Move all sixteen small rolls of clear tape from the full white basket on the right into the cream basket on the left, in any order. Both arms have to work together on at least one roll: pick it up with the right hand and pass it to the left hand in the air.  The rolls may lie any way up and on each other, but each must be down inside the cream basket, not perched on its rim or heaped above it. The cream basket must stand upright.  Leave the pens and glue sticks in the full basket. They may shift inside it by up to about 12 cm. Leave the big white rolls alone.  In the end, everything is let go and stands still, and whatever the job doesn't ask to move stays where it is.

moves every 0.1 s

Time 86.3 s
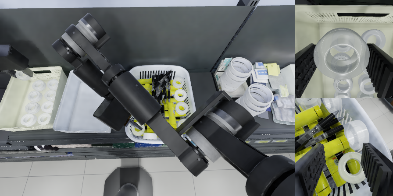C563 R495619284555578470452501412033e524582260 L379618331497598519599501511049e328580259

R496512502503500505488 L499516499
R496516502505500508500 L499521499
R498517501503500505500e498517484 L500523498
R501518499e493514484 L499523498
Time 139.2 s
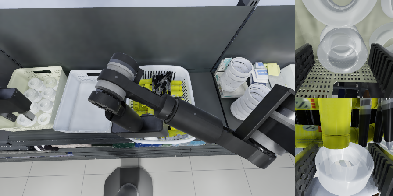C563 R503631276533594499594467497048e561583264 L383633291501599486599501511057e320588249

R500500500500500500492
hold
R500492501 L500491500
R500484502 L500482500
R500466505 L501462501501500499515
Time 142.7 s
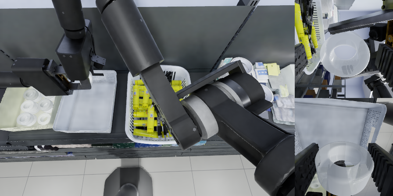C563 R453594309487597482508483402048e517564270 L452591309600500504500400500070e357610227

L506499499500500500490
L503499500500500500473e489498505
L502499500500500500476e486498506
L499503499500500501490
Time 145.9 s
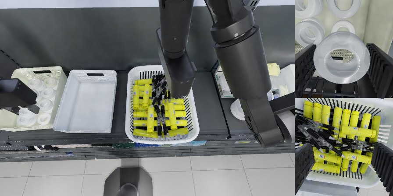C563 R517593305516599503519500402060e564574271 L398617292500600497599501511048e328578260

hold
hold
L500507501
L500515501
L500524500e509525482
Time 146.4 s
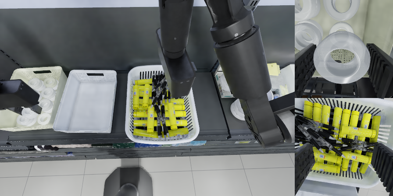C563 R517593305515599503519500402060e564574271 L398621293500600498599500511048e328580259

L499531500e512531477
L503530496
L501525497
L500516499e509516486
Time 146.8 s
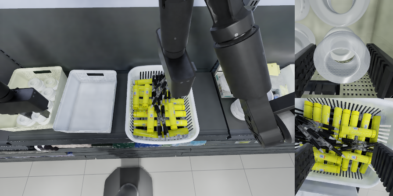C563 R517593305515599503519500402060e564574271 L398631293500600497599500511048e331589253

L499510499e512517486
L503505497499499499514
L501502498499500499509
hold
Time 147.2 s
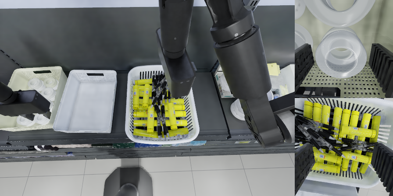C563 R517593305515599503519500402060e564574271 L399633293500600497599500511058e333592250

Le505504497
Le505504497
hold
hold
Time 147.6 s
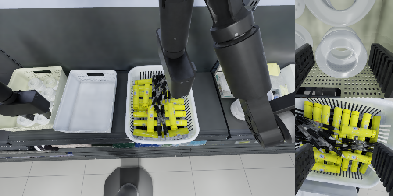C563 R517593305515599503519500402060e564574271 L399634293500600496599500510058e334593249

hold
L500493500
L500485500
L500467501
L500451503e519492512
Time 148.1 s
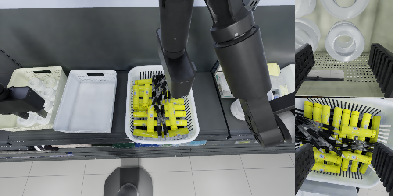C563 R517593305515599503519500402060e564574271 L398624292499600495599501511058e336591252

L497445515505500500500e518488516
L496447524509500500500
L489452536513500500500
L485458543515500500500
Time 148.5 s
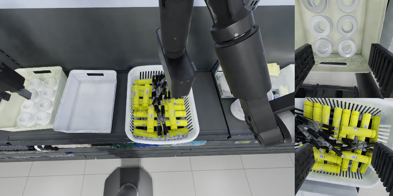C563 R517593305515599503519500402060e564574271 L394604303499600509599500510058e338584259

L483468541512500501500
L484475536510500501500
L489484525506499501500e497490507
L492491516e502495504
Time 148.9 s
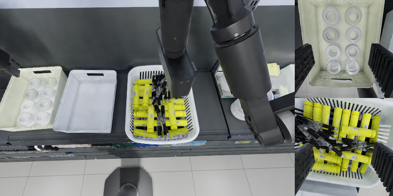C563 R517593305515599503519500402060e564574271 L389595316498598521599500511058e334577263

L497496507
L499498502
hold
hold
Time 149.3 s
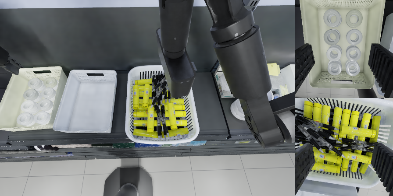C563 R517593305515599503519500402060e564574271 L388595317498598521599500511058e334576264

hold
hold
hold
hold
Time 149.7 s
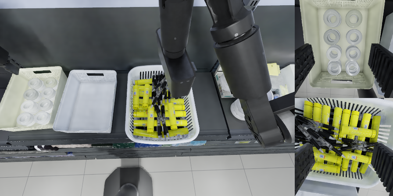C563 R517593305515599503519500402060e564574271 L388595317498598521599500511058e335576264

hold
hold
hold
hold
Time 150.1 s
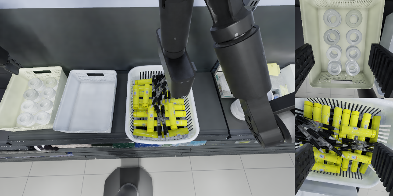C563 R517593305515599503519500402060e564574271 L388595317498598521599500511058e335576264

hold
hold
hold
hold
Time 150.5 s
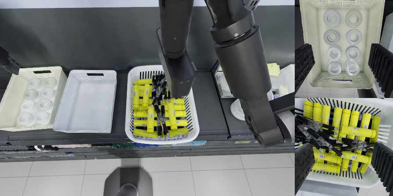C563 R517593305515599503519500402060e564574271 L388595317498598521599500511058e335576264

done
